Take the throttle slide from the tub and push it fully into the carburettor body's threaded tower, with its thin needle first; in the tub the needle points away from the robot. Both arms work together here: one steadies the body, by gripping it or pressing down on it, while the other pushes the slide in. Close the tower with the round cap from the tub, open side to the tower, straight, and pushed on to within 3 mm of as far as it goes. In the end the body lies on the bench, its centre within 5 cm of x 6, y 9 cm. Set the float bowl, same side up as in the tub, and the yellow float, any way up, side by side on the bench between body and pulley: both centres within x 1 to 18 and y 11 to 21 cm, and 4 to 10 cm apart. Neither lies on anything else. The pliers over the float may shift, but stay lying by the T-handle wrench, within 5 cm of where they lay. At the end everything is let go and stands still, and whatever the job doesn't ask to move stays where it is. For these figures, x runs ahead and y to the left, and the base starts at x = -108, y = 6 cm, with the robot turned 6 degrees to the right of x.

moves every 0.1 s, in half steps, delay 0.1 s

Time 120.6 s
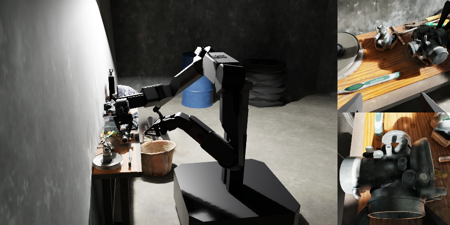C520 R439688681514570430401511491047e485650764 L471667643413543522525501597053e560667577

R490488486496500516490
R492484485496498514490
R492482489495498509490
R493488491495500505490
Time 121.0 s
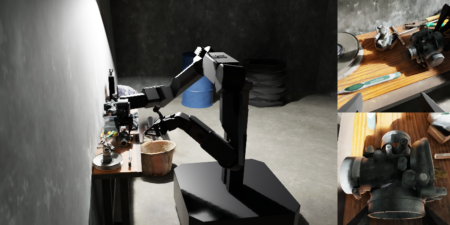C520 R438690680508572431400502490048e487652764 L471667643413543522525501597053e560667577

R495494495
R497498495
R496504497
R496502497
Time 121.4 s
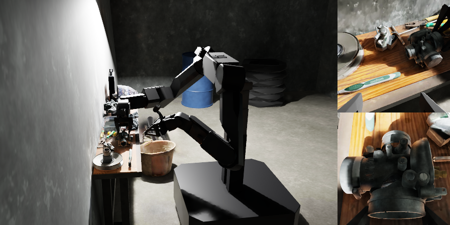C520 R438690679506571430400499490048e487653763 L471667643413543522525501597053e560667577

hold
hold
hold
R498500502498502498516
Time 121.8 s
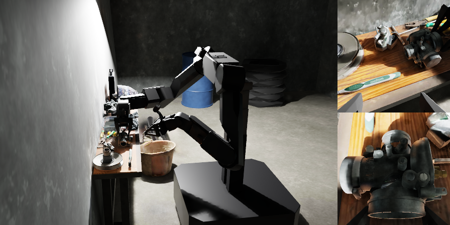C520 R438690679506571430401499490048e487653763 L471667643413543522525501597053e560667577

R498500502498500498516
R498500502498500500513
R496496501
hold
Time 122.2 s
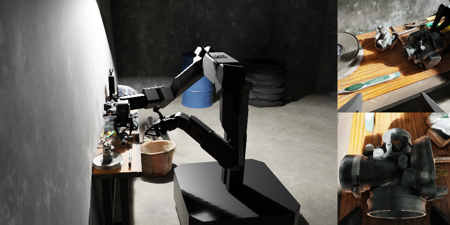C520 R437691679507571430400500490062e487653763 L471667643413543522525501597053e560667577

hold
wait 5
R497482518
R495464536
R485460546510500503500
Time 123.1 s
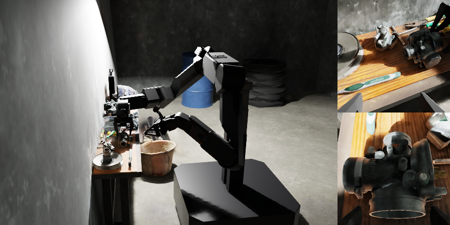C520 R438689679508570429401501490062e487652763 L471667643413543522525501597053e560667577

R477468547521500505500
R474466528531496509500
R473468520535494509500
R473476518537494509507
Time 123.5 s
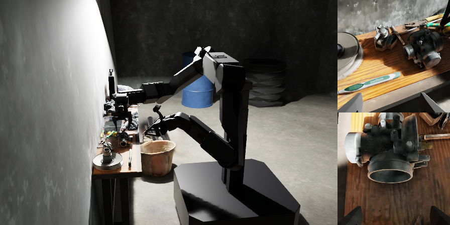C520 R435685688507580441400502490062e484646767 L471667643413543522525501597053e560667577

R471482522539496508507
R471482520539496508506
R467482521539496508500
R470482514538496506500e455418473
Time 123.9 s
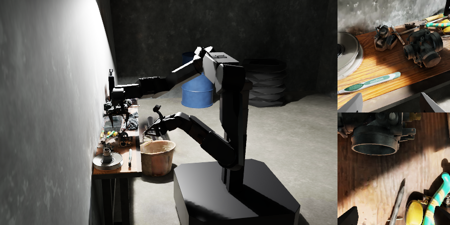C520 R430683694504594466401500488070e477636765 L471667643413543522525501597053e560667577

R468482513540496506500e456412469
R466484527545494509506
R471490520540498506506
R478512513530498504500
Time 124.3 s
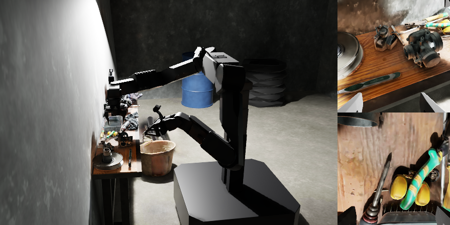C520 R424681698501600497401500485075e470623758 L471667643413543522525501597053e560667577

R476520509520500503500e480452461
R480514511514502502500e482448473
R479504519511500506500
R485506506
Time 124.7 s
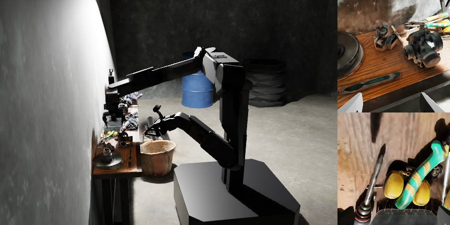C520 R422685699500600505401501485075e467618752 L471667643413543522525501597053e560667577

R491514505e494480485
R493514503e493476481
R491506507508498501500
R486498502
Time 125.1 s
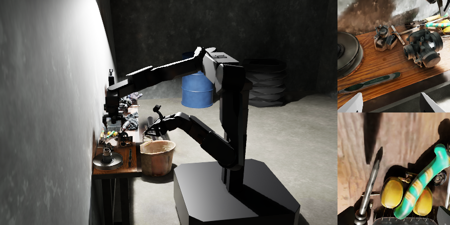C520 R422689699501600505401501485075e467617750 L471667643413543522525501597053e560667577

R488504500
R489504504
R493500505
R495498505
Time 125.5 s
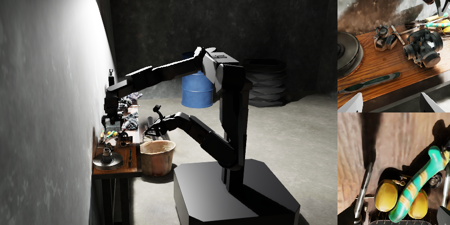C520 R421690699500600505401501485075e466616749 L471667643413543522525501597053e560667577

R495498503
R495498503
R495498503
R496494501
R496494499
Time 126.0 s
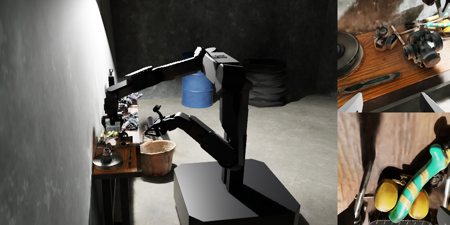C520 R421691699500600507401501485075e466616748 L471667643413543522525501597053e560667577

R496494499
R496494499
R498496500
hold
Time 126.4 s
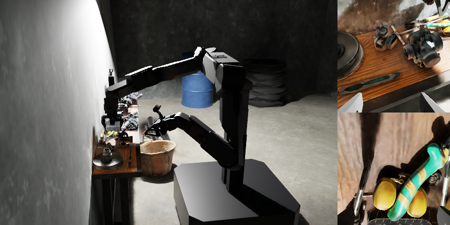C520 R421690699500600507401501485075e466616748 L471667643413543522525501597053e560667577

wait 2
R496504497499508506500
R494508497496514512500
R505514495495508507495
R508522501497506504495
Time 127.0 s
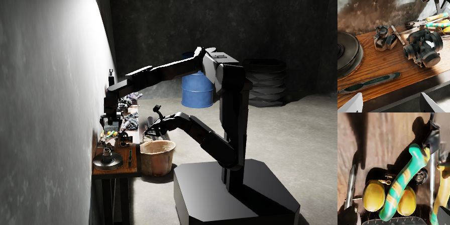C520 R418689698493600507401494491075e466616749 L471667643413543522525501597053e560667577

R512530504
R514530502
R510522503
R510524503
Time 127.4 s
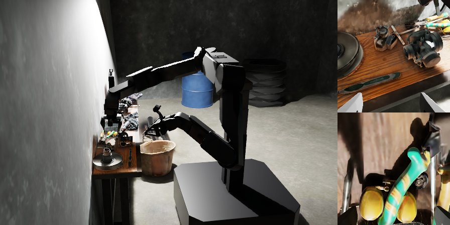C520 R418692698491599507401492493071e467617750 L471667643413543522525501597053e560667577

R509528507
R511528506
R509524505
R512522504
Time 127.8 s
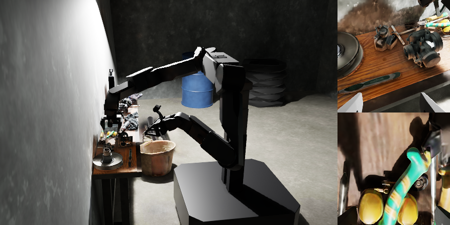C520 R417693698491599506401491493071e467618750 L471667643413543522525501597053e560667577

R512520504
R512520504
R512520504
R510516503
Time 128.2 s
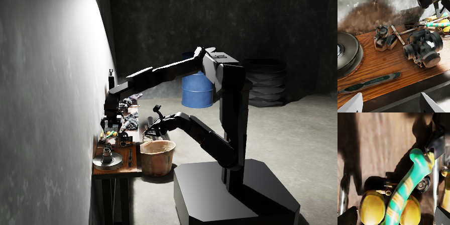C520 R418695699492599506401492493071e467618749 L471667643413543522525501597053e560667577

hold
R498496498
R498496498
R498496498
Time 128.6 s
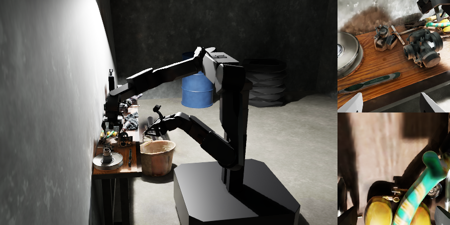C520 R419696699493600507400493493071e467620749 L471667643413543522525501597053e560667577

R498496498
R498496498
R498496500
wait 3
R500498500498500500477
R500498500498500500477
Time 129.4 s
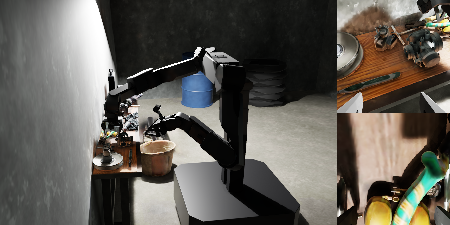C520 R419696699493600506400493494061e467620749 L471667643413543522525501597053e560667577

R500498502500500500488
R500500502500500500488
R500500500500500500488
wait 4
R504488499500506500490
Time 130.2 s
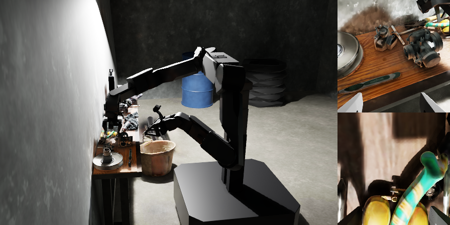C520 R419696699493600506400493494061e467620750 L471667643413543522525501597053e560667577

R508476497500512500490
R518474485498520500490
R523478483498530502490
R532486476496530499490
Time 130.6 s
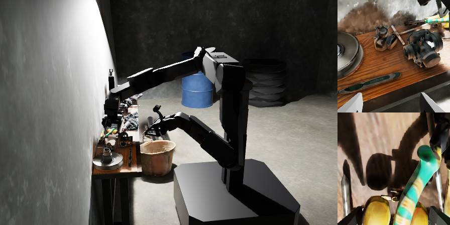C520 R419692698493599508401492508061e468620752 L471667643413543522525501597053e560667577

R538494475496528497490e502496512
R534494475496530497490e497488504
R527492484504526501490
R519482479500528502490
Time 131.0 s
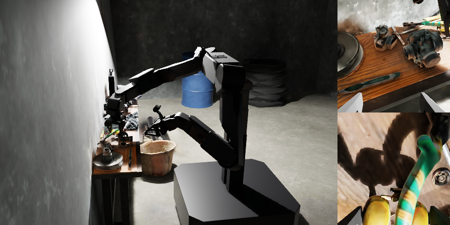C520 R425691694496600508406494534061e468621753 L471667643413543522525501597053e560667577

R520486477498530502490
R530492488496516499490e495476505
R540500506497504495490e495468518
R529496535506496501490
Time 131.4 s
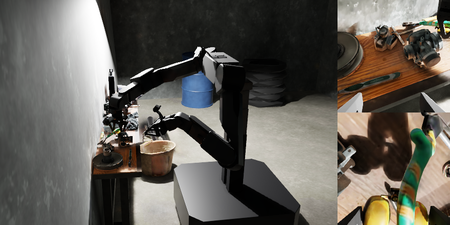C520 R430690691499600507414495551061e468620754 L471667643413543522525501597053e560667577

R517484537
R522488531
R523492522e497460520
R522496517e494452511
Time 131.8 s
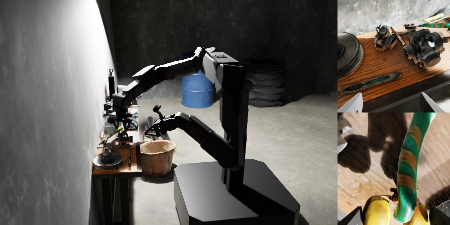C520 R434689697499600507415495552061e469617760 L471667643413543522525501597053e560667577

R508490517506496503490
R506492513
R512498514
R513498518e497466506
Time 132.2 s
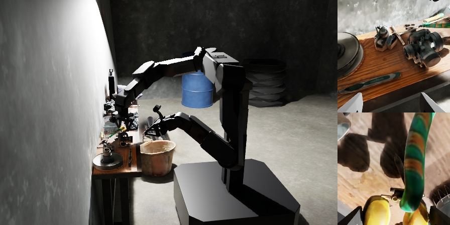C520 R436688700498600508414494551061e469611762 L471667643413543522525501597053e560667577

R513498518e495460503
R507490521506496503490
R506494513
R507500509
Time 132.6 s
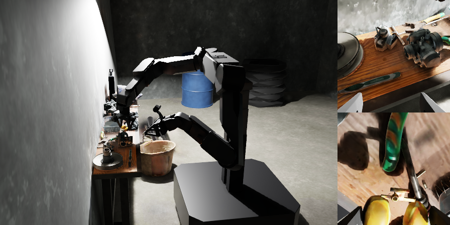C520 R438688702498600508414494551061e468608763 L471667643413543522525501597053e560667577

R505500505e498486498
R503500505e498486498
R503496505
R500496500
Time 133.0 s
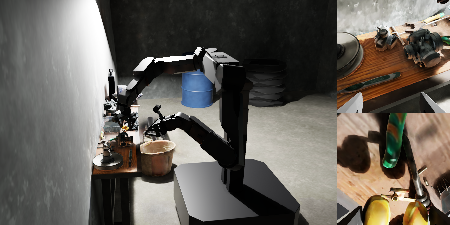C520 R438688702498600508414494551061e468607763 L471667643413543522525501597053e560667577

hold
hold
hold
hold
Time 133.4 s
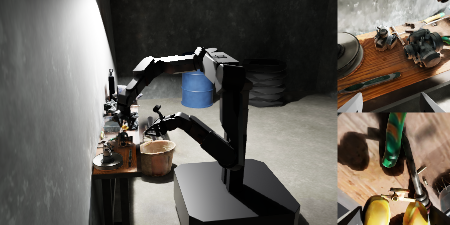C520 R438688702497600509414493550061e468606763 L471667643413543522525501597053e560667577

hold
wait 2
R503456480
R506412462
R497412435495504505490
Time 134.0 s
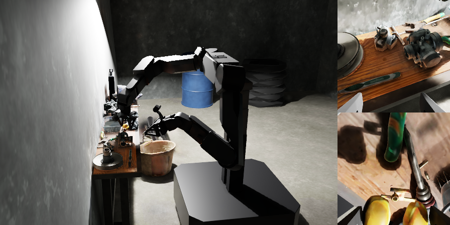C520 R439684702499599510415494552061e468604762 L471667643413543522525501597053e560667577

R498440415493510507490e484458443
R510470417496510501490e484468431
R505484424499512506490
R499494423495520505490
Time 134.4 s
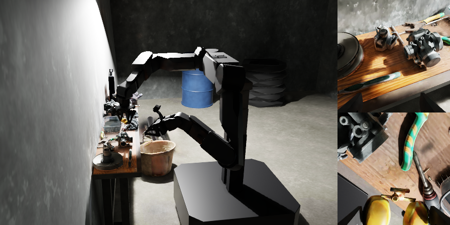C520 R439673689497600508420493560061e466597753 L471667643413543522525501597053e560667577

R504504420495522503490
R503504440496514501490e495494441
R507510438494512499490e497494439
R495506441499520504490
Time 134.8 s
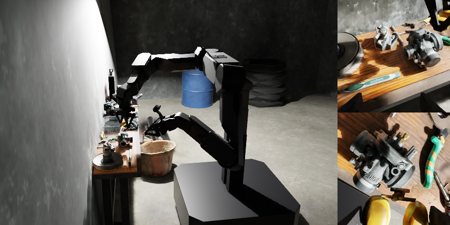C520 R440673675496600505429494570061e464596741 L471667643413543522525501597053e560667577

R492496420495524505490
R499498437495514503490
R501506439494516501490
R499516435494524501490
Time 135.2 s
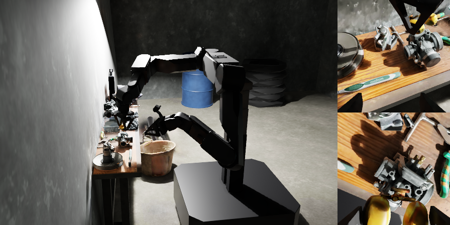C520 R439672664492600505439491579061e464597729 L471667643413543522525501597053e560667577

R504522418494524499490e510524417
R513546427496514497490e513534423
R503564450498506500490
R500580470500506498490
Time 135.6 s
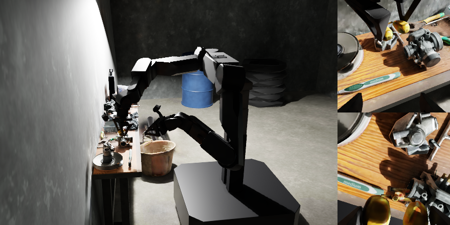C520 R439675650491600501449494586061e466600716 L471667643413543522525501597053e560667577

R502562486503506496490
R504548486
R502544486
R503552490
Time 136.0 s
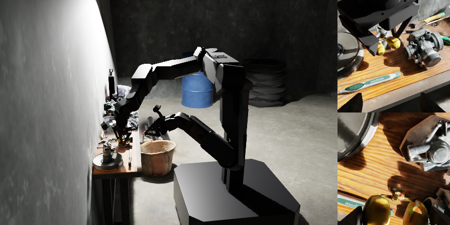C520 R438684647491600502451494587061e467606711 L471667643413543522525501597053e560667577

R509550491
R507538493
R507532493
R507528495
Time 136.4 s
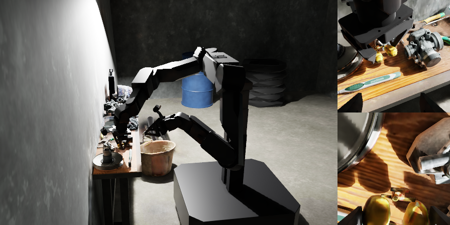C520 R438690646491600502451494587061e469610708 L471667643413543522525501597053e560667577

R509528495
R509528497e507532497
R508532499e506534499
R517532494497502493490
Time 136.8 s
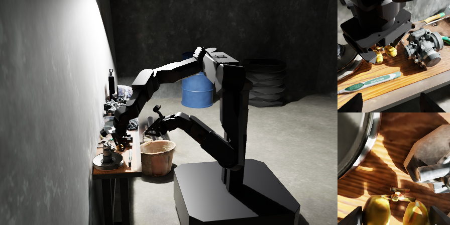C520 R437693646489599503451492587061e469613707 L471667643413543522525501597053e560667577

R513520494
R509512493
R509510493
R509510493
R511510494
R511510494
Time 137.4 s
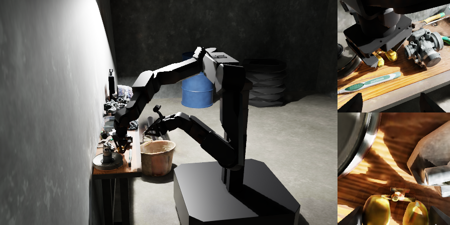C520 R437695646490599503451492587061e469615707 L471667643413543522525501597053e560667577

R511510494
R507506495
hold
hold
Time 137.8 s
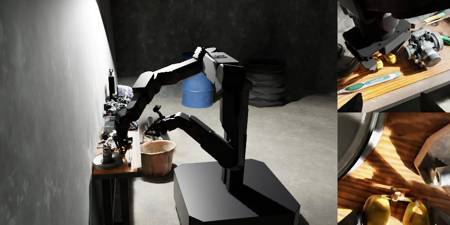C520 R438696645492600503451494587061e470616707 L471667643413543522525501597053e560667577

hold
R502500500500500500514
R500500498500500500513
R500498498500500500510
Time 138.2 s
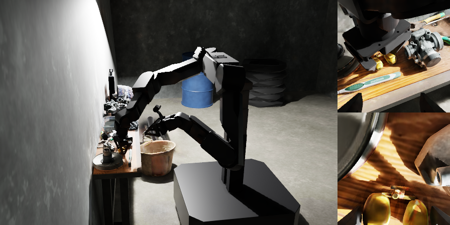C520 R439696645492600503451494587067e470616707 L471667643413543522525501597053e560667577

R498494498
R496468497
R497444495
R497424493
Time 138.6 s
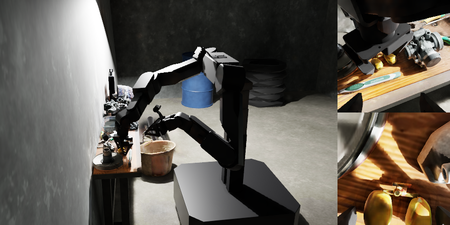C520 R440696645493600503452494587072e470615707 L471667643413543522525501597053e560667577

R489410492
R491402509
R495398519
R498390524
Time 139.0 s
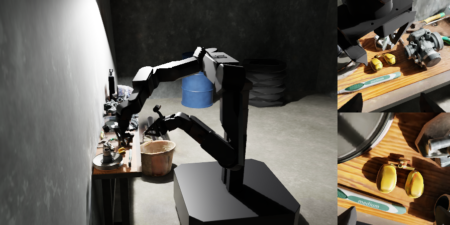C520 R441682645493600503452494587072e468607709 L471667643413543522525501597053e560667577

R500390524
R500426514
R495462507
R497484504
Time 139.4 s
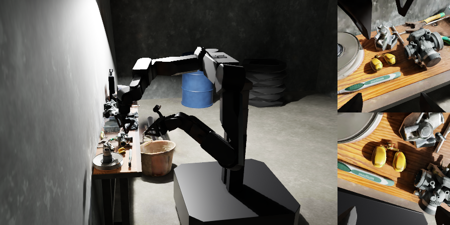C520 R442668648492600502451494587072e466598715 L471667643413543522525501597053e560667577

R495486505
R495488505
R495488505
R493488505
R491488503
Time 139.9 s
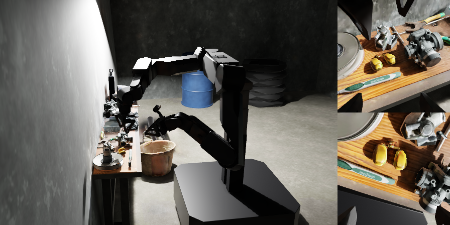C520 R443667648492600502451494587072e466597715 L471667643413543522525501597053e560667577

R496492501
hold
hold
hold
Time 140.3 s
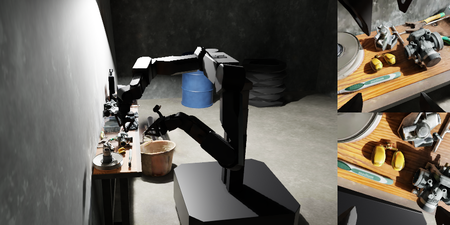C520 R442666648491600502451494587072e466597716 L471667643413543522525501597053e560667577

hold
hold
hold
hold
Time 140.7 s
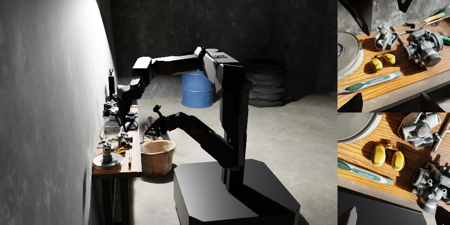C520 R442666648491600502451494587072e466597716 L471667643413543522525501597053e560667577

hold
hold
hold
hold
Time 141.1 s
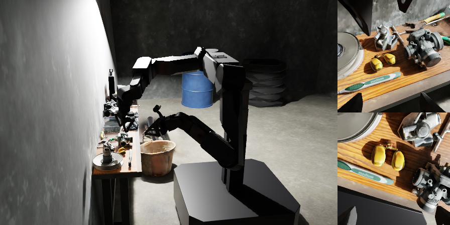C520 R442666648491600502451494587072e466597716 L471667643413543522525501597053e560667577

hold
hold
hold
hold
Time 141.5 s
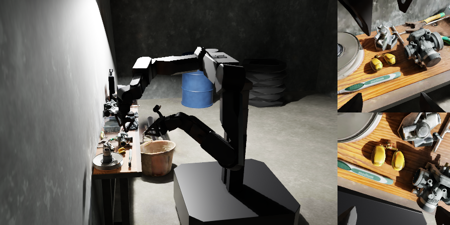C520 R442666648491600502451494587072e466597716 L471667643413543522525501597053e560667577

done
